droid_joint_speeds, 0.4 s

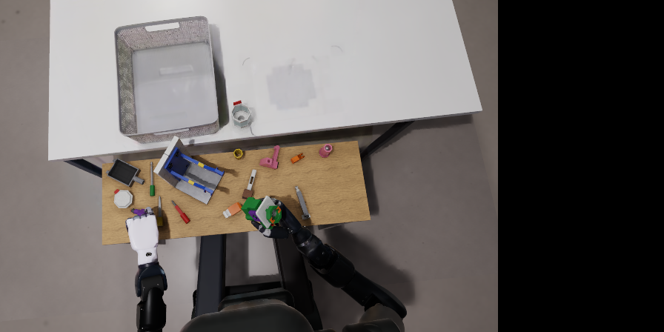R joints 0 -24 40 -20 15 -19 -13, 281 -41 166, -4 75 66, 96 -15 23, 17, tips -54 92 159, -59 132 171, -48 91 112, -66 101 104, -85 106 97. L joints 12 15 -8 -16 105 9 -7, 353 274 -35, 54 29 -79, 84 -24 49, 25, tips -5 95 162, -6 147 169, 13 109 112, 26 107 111, 47 108 113. Camera 208 -24 1061, 22 -3 -97, -16 -99 -1

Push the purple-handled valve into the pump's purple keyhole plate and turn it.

[0.00, 0.00, 0.00, 0.00, 0.00, 0.00, 0.00, 1.00, 0.000, 0.000, 0.000, 0.000, 0.000, 0.000, 0.000, 0.000, 0.000, 0.000, 0.000, 0.000, 0.000, 0.000, 0.000, -0.06, -0.03, 0.09, 0.17, 0.01, -0.08, 0.13, 0.67, 0.000, 0.000, 0.000, 0.000, 0.000, 0.000, 0.000, 0.000, 0.000, 0.000, 0.000, 0.000, 0.000, 0.000, 0.000]
